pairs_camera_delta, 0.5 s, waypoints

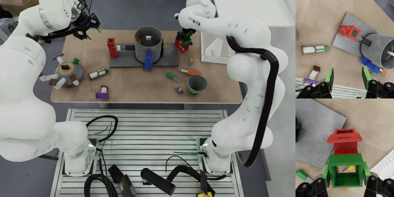R 241 -378 1165, -2 43 90, 84 -49 25, 57. L -277 -331 931, 27 19 94, 79 -61 -10, 56. Camera 1009, 2 -42 -91

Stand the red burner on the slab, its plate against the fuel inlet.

R: position x=-26 y=+9 z=-16 rotation rx=+0.3 ry=-14.8 rz=-31.3 grip=-41 | L: position x=+0 y=+0 z=+0 grip=+1
